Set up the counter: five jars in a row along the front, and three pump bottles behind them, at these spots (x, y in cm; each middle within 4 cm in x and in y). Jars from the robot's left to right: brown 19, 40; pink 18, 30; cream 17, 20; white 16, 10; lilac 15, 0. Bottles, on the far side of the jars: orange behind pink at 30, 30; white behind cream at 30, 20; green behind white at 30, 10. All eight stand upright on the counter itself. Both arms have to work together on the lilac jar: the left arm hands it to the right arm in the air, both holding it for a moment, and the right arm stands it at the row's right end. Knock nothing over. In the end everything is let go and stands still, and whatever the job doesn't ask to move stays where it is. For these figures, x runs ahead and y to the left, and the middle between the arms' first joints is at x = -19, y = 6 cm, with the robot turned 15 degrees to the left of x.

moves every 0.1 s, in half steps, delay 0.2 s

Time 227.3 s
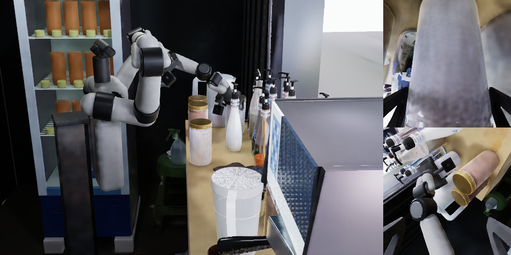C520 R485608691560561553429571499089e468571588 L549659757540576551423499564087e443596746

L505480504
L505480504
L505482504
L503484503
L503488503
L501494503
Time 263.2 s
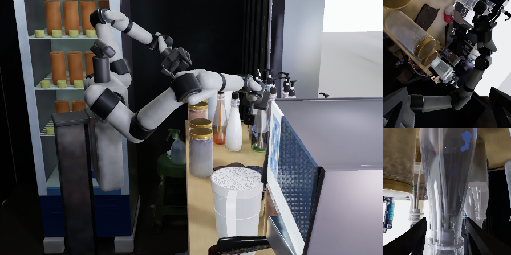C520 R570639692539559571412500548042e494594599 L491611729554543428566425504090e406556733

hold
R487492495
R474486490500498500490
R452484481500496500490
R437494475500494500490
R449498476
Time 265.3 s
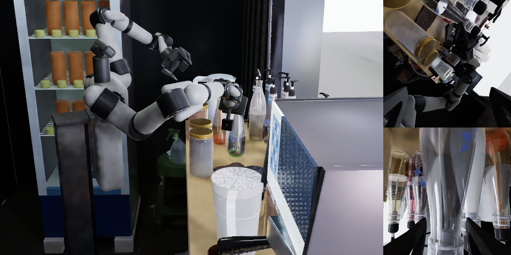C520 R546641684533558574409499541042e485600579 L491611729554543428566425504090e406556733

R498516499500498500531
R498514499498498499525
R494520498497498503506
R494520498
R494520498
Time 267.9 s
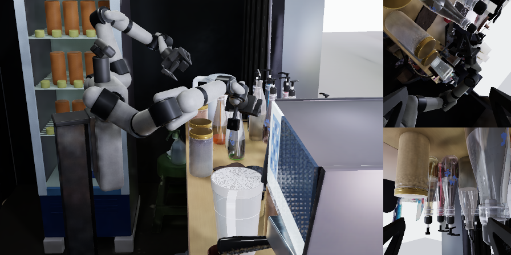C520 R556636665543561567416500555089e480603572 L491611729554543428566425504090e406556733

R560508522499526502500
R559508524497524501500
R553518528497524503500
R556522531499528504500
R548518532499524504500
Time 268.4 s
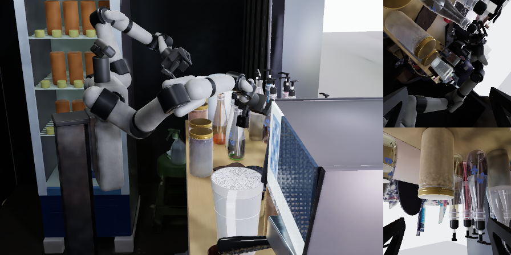C520 R570637669555563555429500570089e486596581 L491611729554543428566425504090e406556733

R533518530497522503500
R527516528497522501500
R521514528499518502500
R517512522501514503500
R512504513502510501500
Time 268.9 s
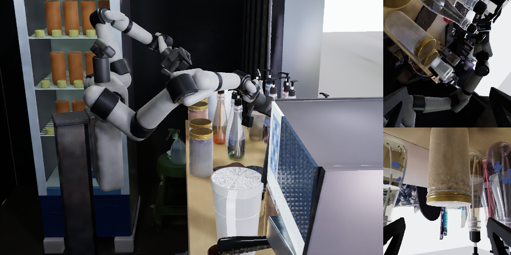C520 R579641676563565542444500583089e491592593 L491611729554543428566425504090e406556733

R505502515501508498500
R503502514501510498500
R500502517502508501500
R498504516502506501500
R499502514503508499500
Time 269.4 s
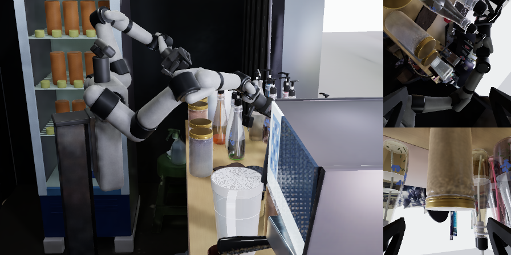C520 R581644679566565537451501587089e493592598 L491611729554543428566425504090e406556733

R501502513501508498500
R499500513
R497500507
R499498504
R499496502
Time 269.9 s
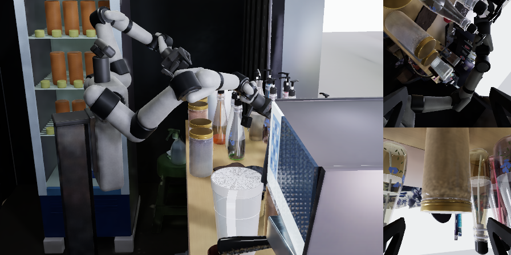C520 R581645681568565534455501589089e494592600 L491611729554543428566425504090e406556733

R501494503
R501494503
hold
hold
hold
hold
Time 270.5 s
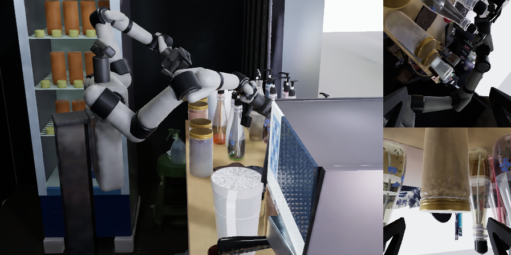C520 R581645682568565534455501589089e494593601 L491611729554543428566425504090e406556733

R509508504
R517516507
R532532513
R540542518
R542550519
R537548521
R520530514
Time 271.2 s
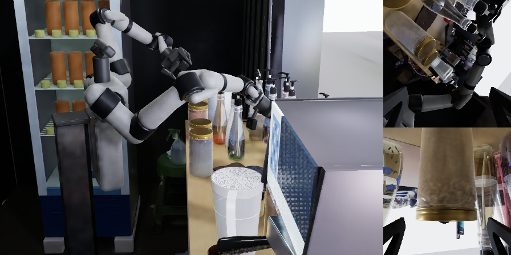C520 R588649684569564533456500590089e497595607 L491611729554543428566425504090e406556733

R513522510
R516516509
R519520507
R514522508
R507516505
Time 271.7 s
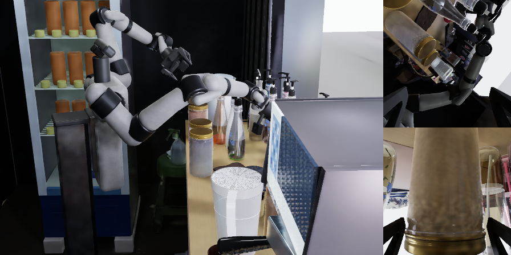C520 R594655688569564533456501590089e499600614 L491611729554543428566425504090e406556733

R501512498
R498506499497500501471
R498502499497500501471
R498504499497498501473
R498506499497498501473
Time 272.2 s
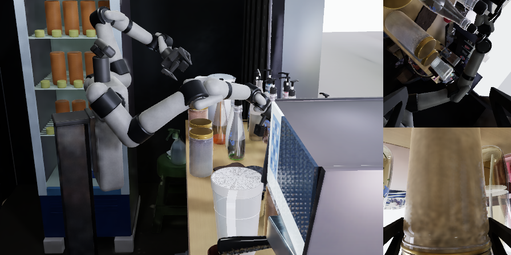C520 R596657688569564534457499590088e500604616 L491611729554543428566425504090e406556733

R499506497497498501473
R499496497
R498486499
R500472500
R500458500
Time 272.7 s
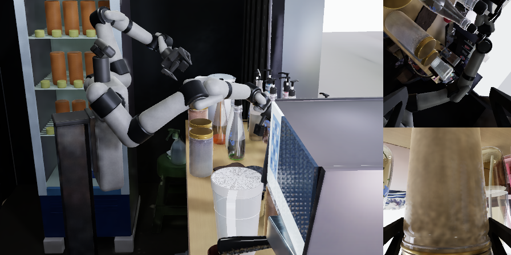C520 R596657688568565534456500590088e500604616 L491611729554543428566425504090e406556733

R504462501
R507466503504502495490
R510470502504502495490
R509470504504502495490e497482503
R509470504504502495490
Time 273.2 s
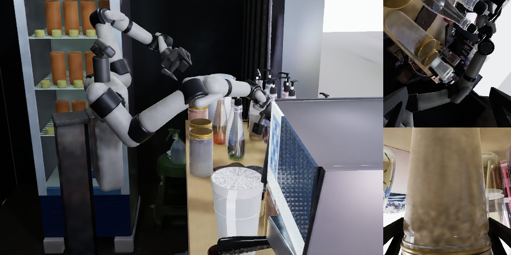C520 R594656688566568533455501589088e500602616 L491611729554543428566425504090e406556733

R509468506505500493490
R506474507504500495490
R504482501
R503492499
R503496499
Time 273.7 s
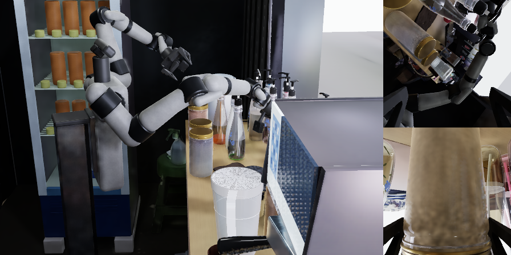C520 R595653688568566533456501590088e500601616 L491611729554543428566425504090e406556733

hold
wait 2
R492490488
R486482477
R472456457
R461442446
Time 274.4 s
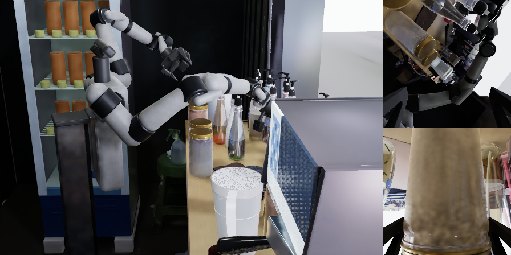C520 R594652687567566533455500590088e499600614 L491611729554543428566425504090e406556733

R449424434
R442422429
R430422433
R426424438501502498490
R418426448501504498490
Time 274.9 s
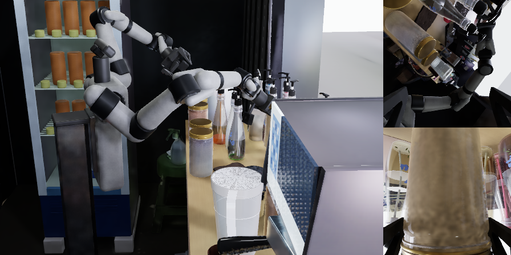C520 R580639674567566533456500590088e492594594 L491611729554543428566425504090e406556733

R413430454
R423440467501504498490
R434452476
R439462480500504500490
R458474486
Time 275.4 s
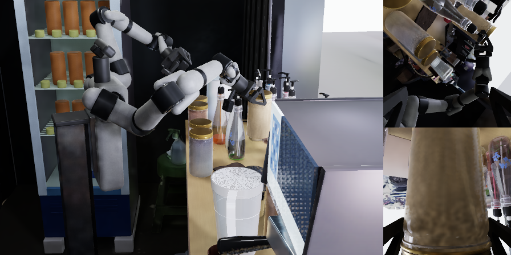C520 R561623663569565531458500591088e480595576 L491611729554543428566425504090e406556733

R456474491
R445474491498502499490
R431464494499502497490
R455476495
R457478500498502499490
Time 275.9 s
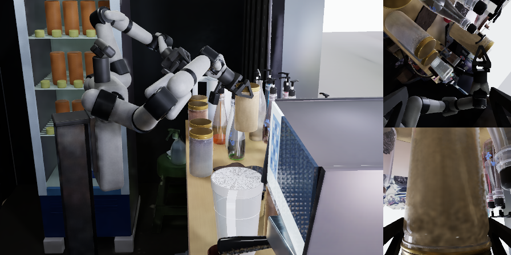C520 R548615660570565530461500592088e476598571 L491611729554543428566425504090e406556733

R447476504498504499490
R430466513499502497490
R457476506
R462482513500504500490
R452482524500506500490
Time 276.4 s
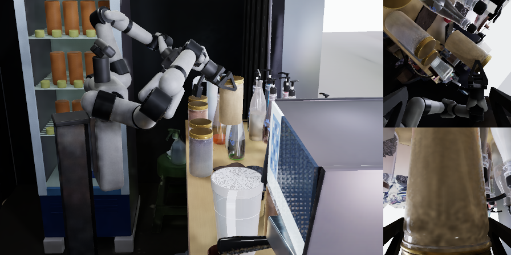C520 R534609662570565528463500593088e472597569 L491611729554543428566425504090e406556733

R436476537
R461486523494502498490
R472494532
R468494548498504499490e511466532
R455494564496502499490e513456544
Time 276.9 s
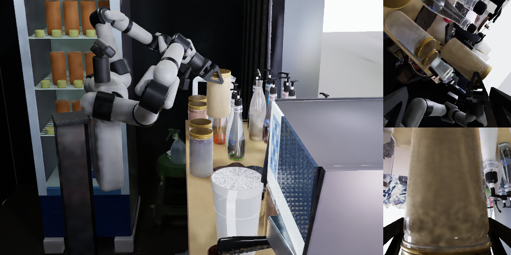C520 R524604668571565526466499594088e471591571 L491611729554543428566425504090e406556733

R476504538
R493516540
R490512556499504502490
R486512574498504499490
R488508551
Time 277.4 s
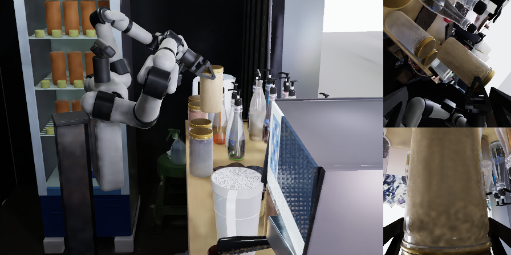C520 R517603679572565523470500595088e473583579 L491611729554543428566425504090e406556733

R494520547
R496530554500502500490e522484554
R494542569498502499490e526482569
R496560552497504501490
R498572538
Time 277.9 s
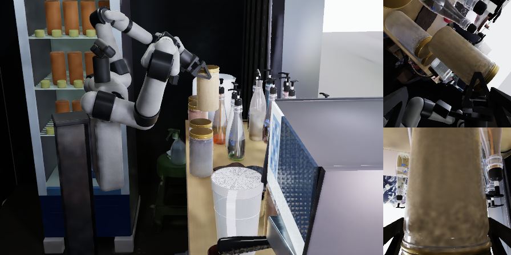C520 R514607694573564522472500596088e475574591 L491611729554543428566425504090e406556733

R493572534498502499490
R494550526
R493554517496500499490
R494562515500502500490e529524529
R491580518e535532536
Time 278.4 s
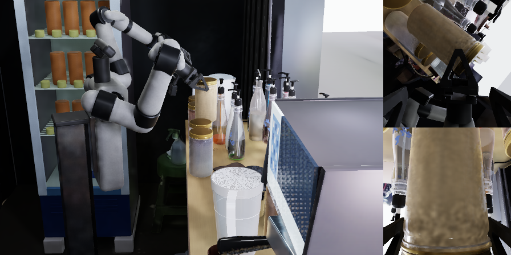C520 R513621702574565518476501597088e480572603 L491611729554543428566425504090e406556733

R492566510497500503490
R492562503496502500490
R496562505
R491580505498502499490e535542531
R493564501e533544520
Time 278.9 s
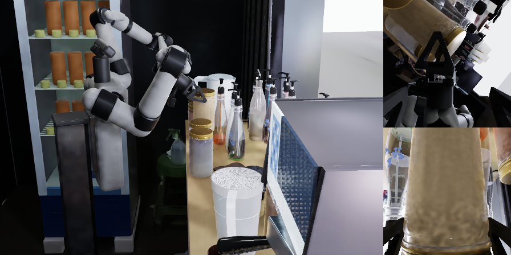C520 R511634705575564517478499598088e485576609 L491611729554543428566425504090e406556733

R489568500
R491564505500500500490
R494554504
R492548499e521536513
R494540500e519538506
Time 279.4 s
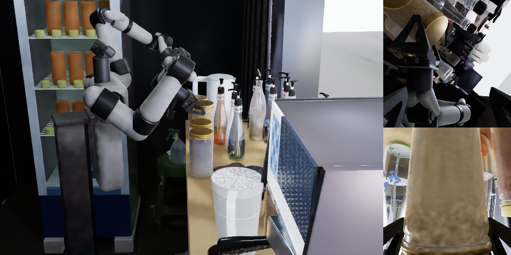C520 R510649705575564515481499598088e490582615 L491611729554543428566425504090e406556733

R497532503
R497532501
R497522501497500501514
R497512501
R496510500
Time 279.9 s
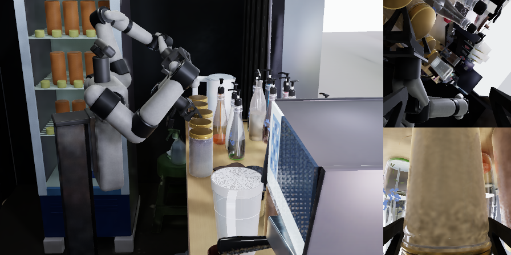C520 R509656705575565515481500598088e493587618 L491611729554543428566425504090e406556733

R496510500
R496510500
R496510500
R497508501
R488500497
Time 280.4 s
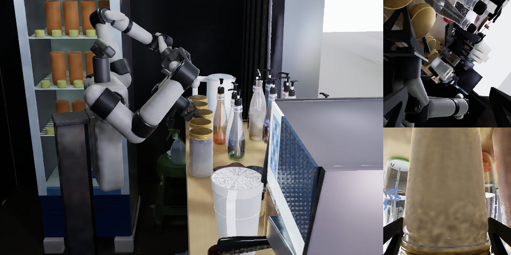C520 R510656705575564514481500598089e493587618 L491611729554543428566425504090e406556733

R480490496
R462472491
R453464488
R446448489494492500500
R444438490487486499500
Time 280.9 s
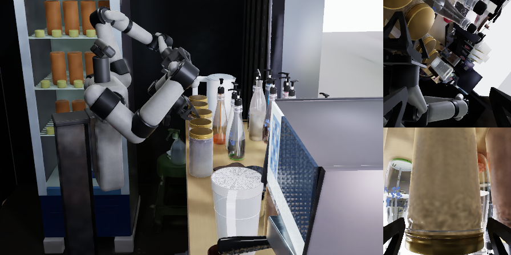C520 R504653705575565515480500598089e492587618 L491611729554543428566425504090e406556733

R451440493486484499500
R463450496487486499500e467450487
R483472495494494500500e474460494
R496484500
hold
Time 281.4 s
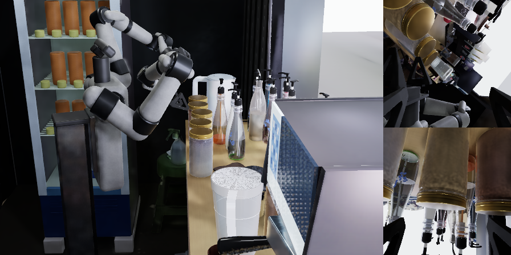C520 R492641703573566516470509595089e487580614 L491611729554543428566425504090e406556733

hold
hold
hold
hold
hold
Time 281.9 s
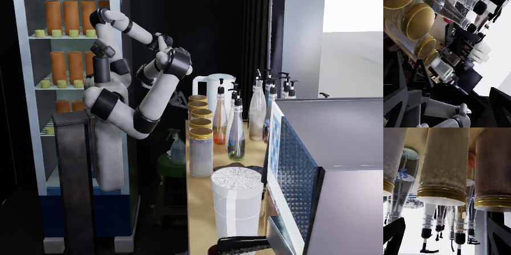C520 R492640703573566517470510595089e486578614 L491611729554543428566425504090e406556733

hold
hold
hold
hold
hold
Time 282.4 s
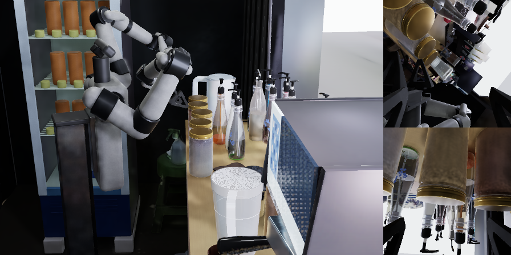C520 R492640704573566517470509595089e486578614 L491611729554543428566425504090e406556733

hold
hold
hold
hold
hold
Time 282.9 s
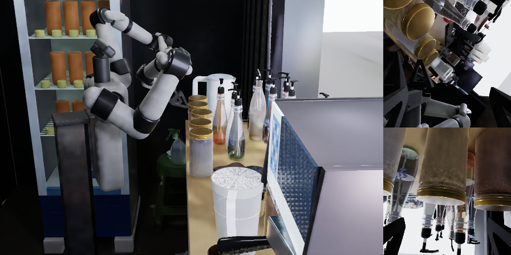C520 R492640704573566517470509595089e486578614 L491611729554543428566425504090e406556733

done
